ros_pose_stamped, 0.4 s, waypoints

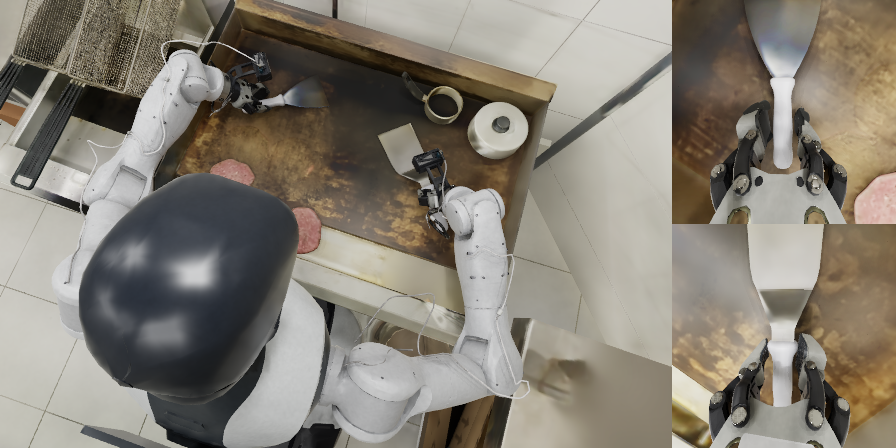R 482 -277 37, 40 33 -85, 64 -77 0, 38. L 592 232 28, 37 -50 -78, -80 -60 1, 31. Camera 96 -147 1029, 22 7 -97, 32 -95 0
right_pose: {position: {x: 0.4819, y: -0.2774, z: 0.0370}, orientation: {x: -0.905, y: -0.329, z: -0.254, w: 0.092}}
right_gripper: {position: 0.0383}
left_pose: {position: {x: 0.5922, y: 0.2323, z: 0.0276}, orientation: {x: 0.846, y: -0.418, z: 0.292, w: 0.152}}
left_gripper: {position: 0.0308}

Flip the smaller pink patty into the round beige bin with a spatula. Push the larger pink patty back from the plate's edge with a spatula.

right_pose: {position: {x: 0.4426, y: -0.2630, z: 0.1354}, orientation: {x: -0.882, y: -0.451, z: -0.126, w: 0.060}}
right_gripper: {position: 0.0000}
left_pose: {position: {x: 0.5607, y: 0.2193, z: 0.1222}, orientation: {x: 0.887, y: -0.438, z: 0.130, w: 0.068}}
left_gripper: {position: 0.0000}
